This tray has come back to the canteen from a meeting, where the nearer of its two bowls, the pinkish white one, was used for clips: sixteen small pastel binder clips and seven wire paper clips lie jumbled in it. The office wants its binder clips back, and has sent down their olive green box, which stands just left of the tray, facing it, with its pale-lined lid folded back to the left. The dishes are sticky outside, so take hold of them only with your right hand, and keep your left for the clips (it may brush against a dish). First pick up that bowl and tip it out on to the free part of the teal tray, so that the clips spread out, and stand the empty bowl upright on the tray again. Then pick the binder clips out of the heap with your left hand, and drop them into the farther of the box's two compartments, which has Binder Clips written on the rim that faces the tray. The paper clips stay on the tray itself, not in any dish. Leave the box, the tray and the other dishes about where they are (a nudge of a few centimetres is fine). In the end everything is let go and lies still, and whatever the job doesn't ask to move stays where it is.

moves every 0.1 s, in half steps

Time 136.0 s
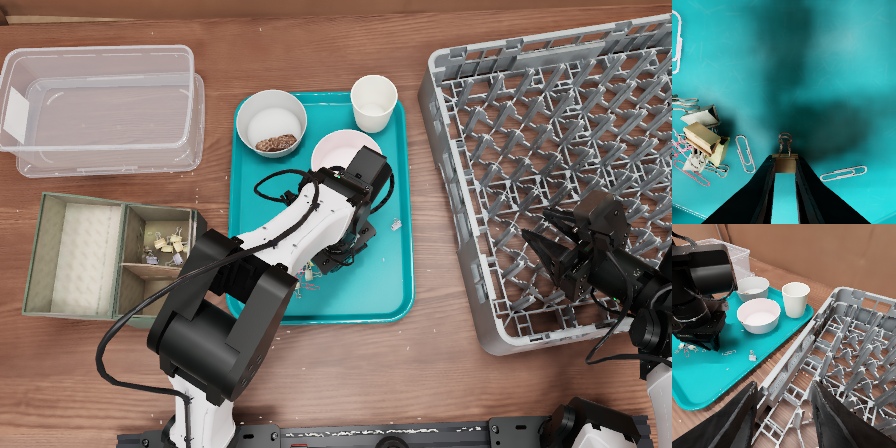C572 R564675308436540566573502569039 L498724308500600498577501564016

L500500502500500500495
L502480506500500500507
L507462509
L497434514
L490412527509502493500
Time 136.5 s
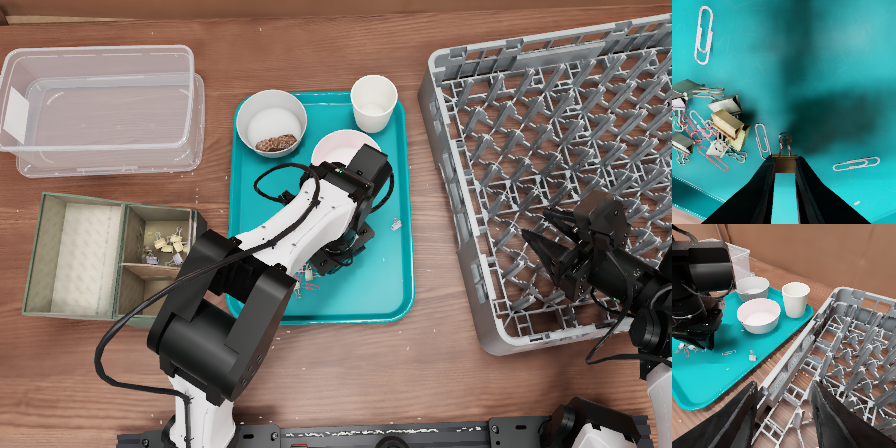C572 R564675308436540566573502569039 L496721305497600492577508563016

L464414527511506493500
L446416532515508491500
L434424531515512491500
L451444520513510493500
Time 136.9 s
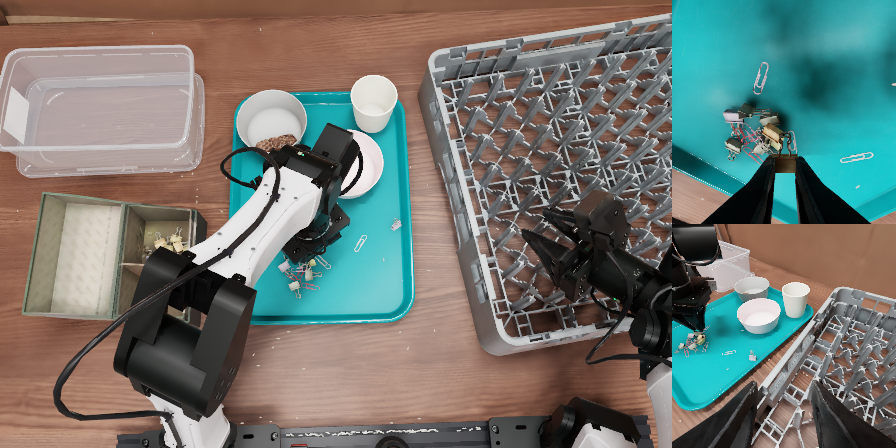C572 R564675308436540566573502569039 L486712309499600495578504562016

L447454510510514495500
L436460501506516498500
L420458500506516498500
L440460503508514497500
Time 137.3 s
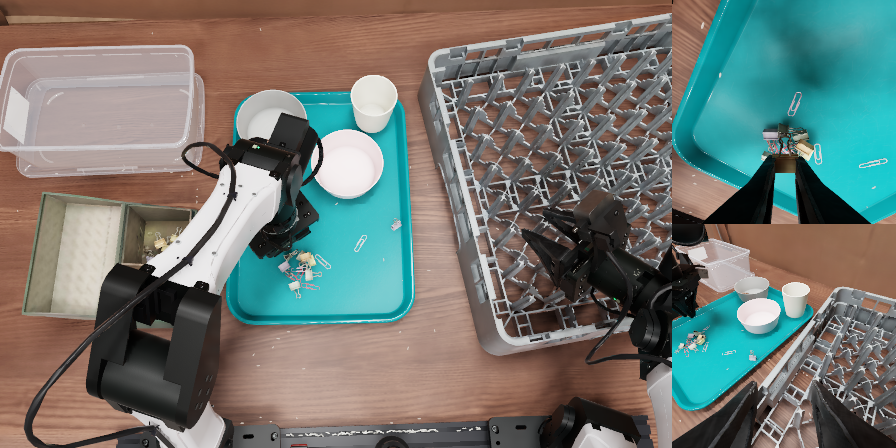C572 R564675308436540566573502569039 L475708309500600495581503559016

L440460503508516497500
L434460501508516497500
L418458501508516497500
L440462501508516499500
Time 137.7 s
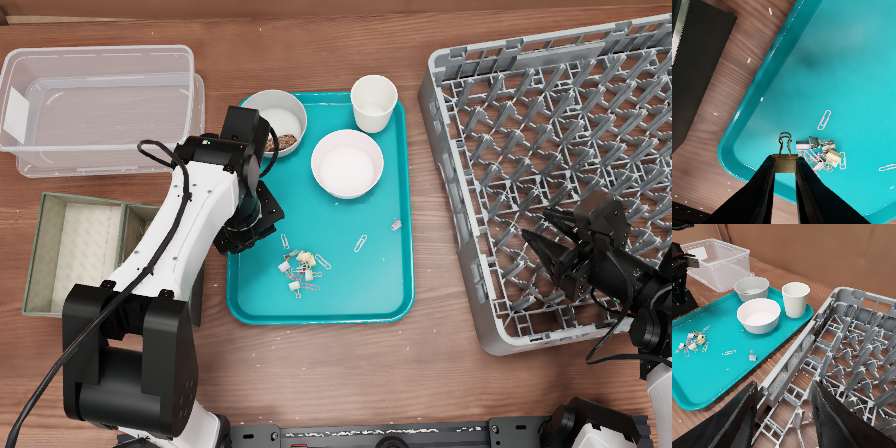C572 R564675308436540566573502569039 L464704309500600495584502555016

L442464501508518499500
L434464501506518500500
L418458503508516499500
L439460509510514499500
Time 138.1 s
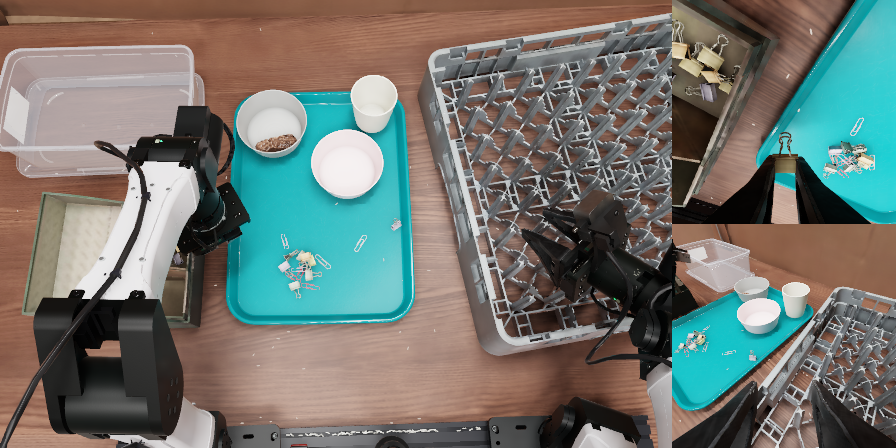C572 R564675308436540566573502569039 L453703307501600492586503550016

L439458515514516499500
L431458518514518501500
L421458520516516501500
L435460521516514501500
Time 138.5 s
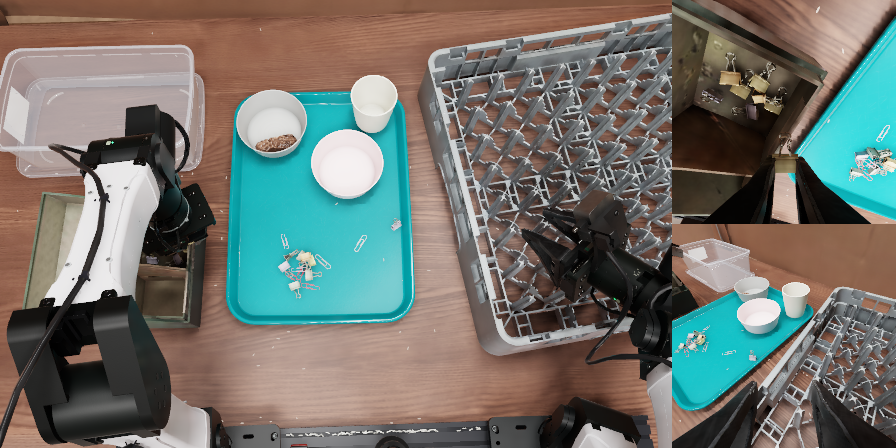C572 R564675308436540566573502569039 L442702307502600492589502546016

L449474520514514501500
L459486519512512503500
L463492517512510503500
L469498517510506503500
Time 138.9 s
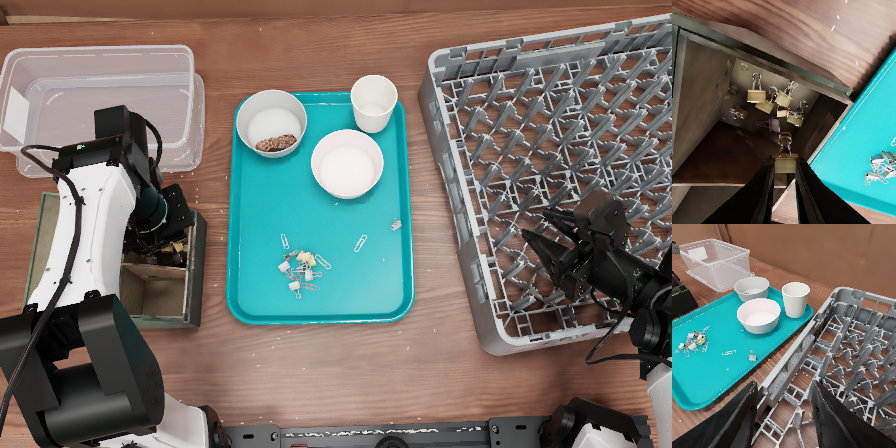C572 R564675308436540566573502569039 L435701308501600495591501542016

L475502512506504502500
L479506508504504502500
L478508506
L480508506
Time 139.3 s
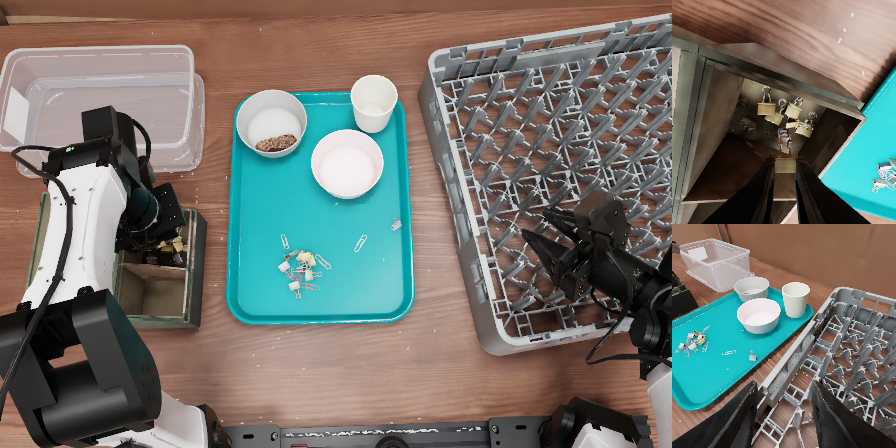C572 R564675308436540566573502569039 L432702309501600497591500540016

L482508501
L484510501
L488506499
L492504501
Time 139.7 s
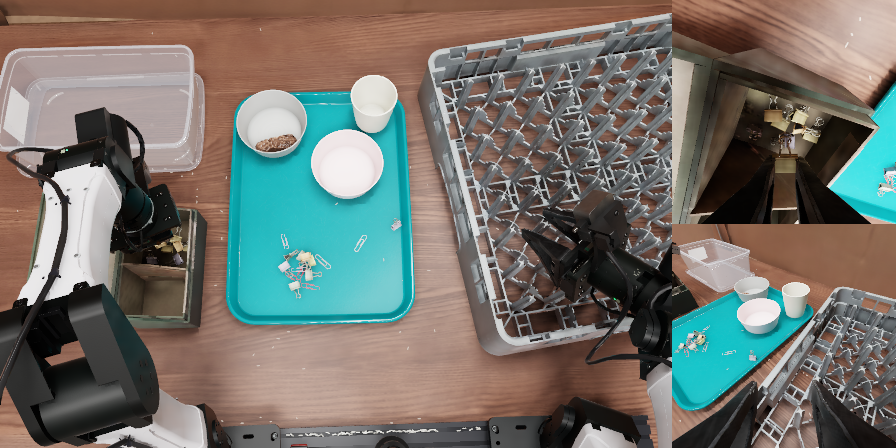C572 R564675308436540566573502569039 L431703309501600497592500540016

L494502500
L494502500
L496500500
L496500500
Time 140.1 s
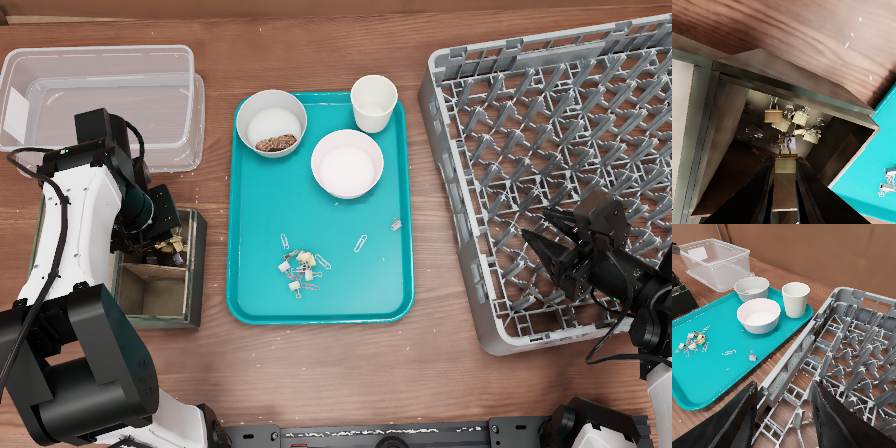C572 R564675308436540566573502569039 L431704309501600497592500540016

L496500500
hold
hold
hold
hold
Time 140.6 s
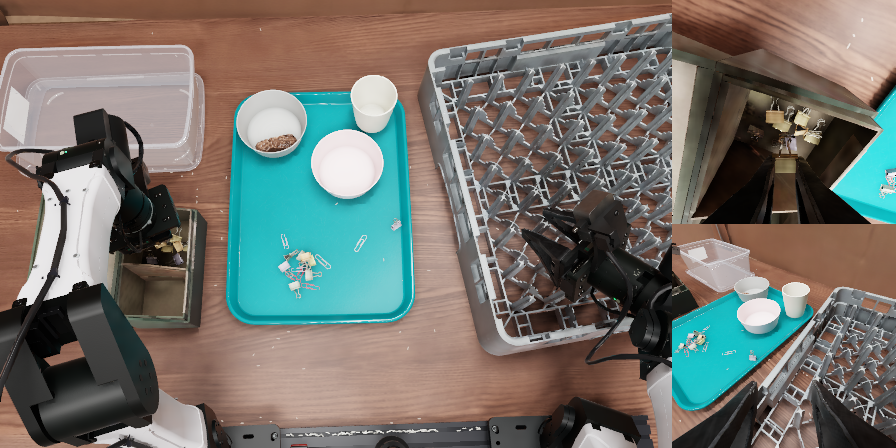C572 R564675308436540566573502569039 L430704309501600497592500540016

L500498500500502500516
L500498500500502500516
L500498500500500500509
hold
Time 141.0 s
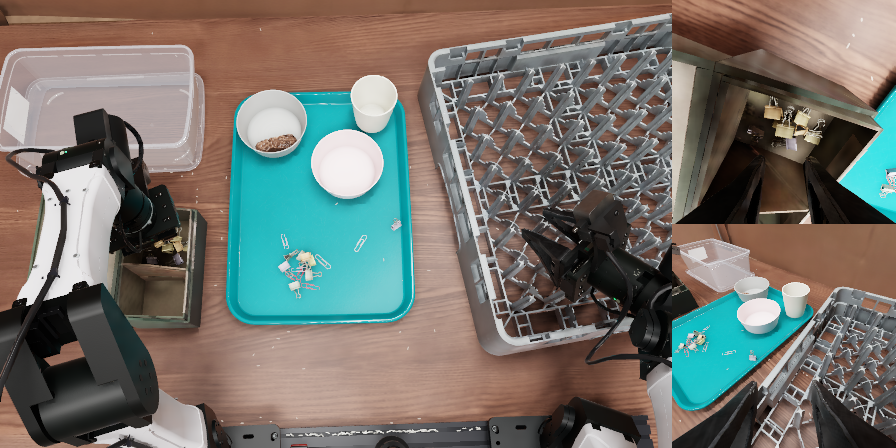C572 R564675308436540566573502569039 L430704309501600497592500539031

hold
hold
L504480500500502500500
L508462497500504500500
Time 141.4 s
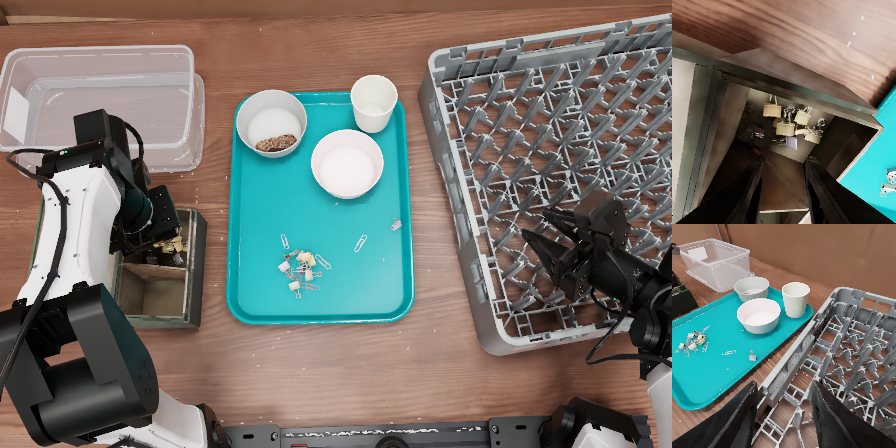C572 R564675308436540566573502569039 L430704309501600497592500539031

L534458495504508502500
L558454501510510503500
L574454496512512503500
L585476481506510502500
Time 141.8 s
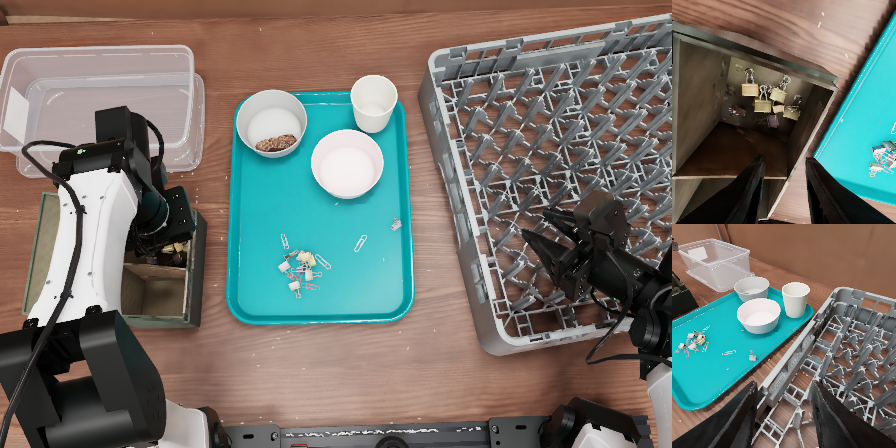C572 R564675308436540566573502569039 L439699307501600498594500533031

L584498473502508500500
L588510471500508500500
L561502481
L559504485506502502500
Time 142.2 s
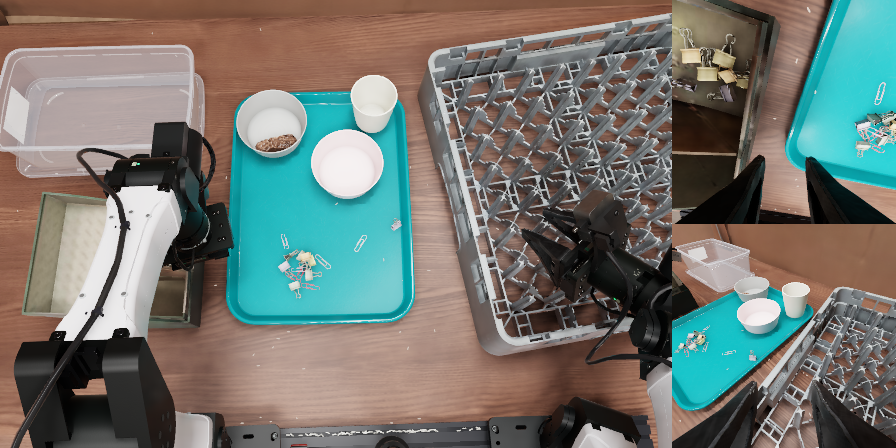C572 R564675308436540566573502569039 L451701302501600495596501527031

L563512485506504500500
L578520478504508500500
L555510484
L557510483504502500500
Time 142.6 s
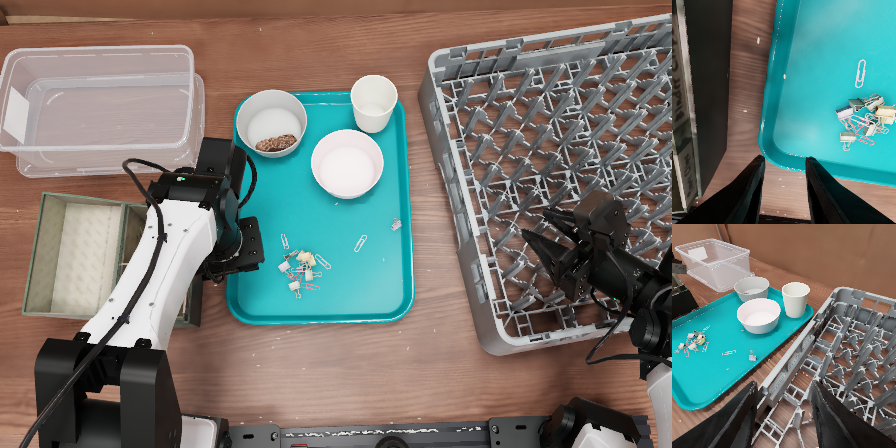C572 R564675308436540566573502569039 L461705299500600495598501521031

L565512483506504500500
L572516478506506500500
L572518478504506500500
L570518478504504500500
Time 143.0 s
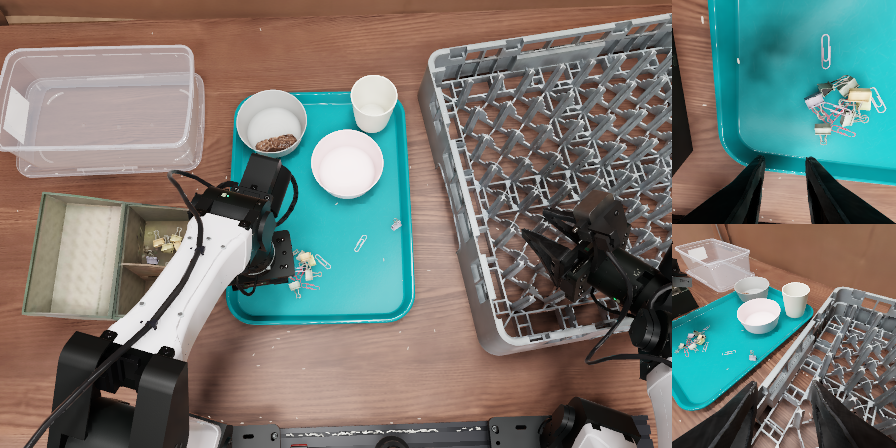C572 R564675308436540566573502569039 L470708296500600496599501515031

L565520481
L555526480502500500500
L537536485500500502500
L523544486
